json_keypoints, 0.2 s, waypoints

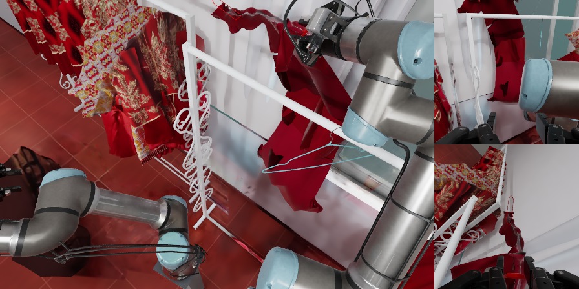R 475 106 1964, 57 68 -46, 69 -9 72, 29. L -92 705 1598, 70 -60 -38, -65 -76 0, 54. Camera -127 -2 2360, 48 26 -83, 48 -88 0
{"right": {"points": [407.0, 23.8, 2018.7, 458.4, 107.8, 1945.9, 492.3, 103.3, 1981.4]}, "left": {"points": [-175.9, 777.4, 1643.5, -115.6, 676.9, 1598.5, -67.5, 733.0, 1598.4]}}

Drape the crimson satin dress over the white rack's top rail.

{"right": {"points": [386.3, 30.7, 2028.3, 449.5, 113.4, 1967.7, 462.9, 111.9, 1982.9]}, "left": {"points": [-175.8, 777.4, 1643.2, -115.5, 676.8, 1598.2, -67.2, 733.2, 1598.2]}}
